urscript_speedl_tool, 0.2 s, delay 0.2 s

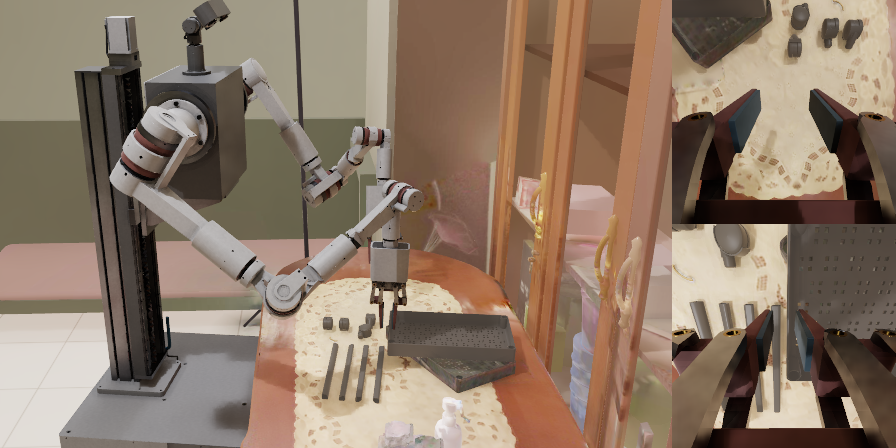R 119 808 1557, -1 100 0, 99 1 -10, 20. L 115 752 1793, -4 93 -36, -99 0 10, 45. Camera 889, 0 34 94, 100 0 0

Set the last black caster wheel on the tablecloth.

speedl(in_tool([-0.129, -0.080, -0.094, 0.01, -0.01, 0.02]), a=5) # right
rq_move(148) # right
speedl(in_tool([0.000, 0.000, 0.000, 0.00, 0.00, 0.00]), a=5) # left
rq_move(106) # left
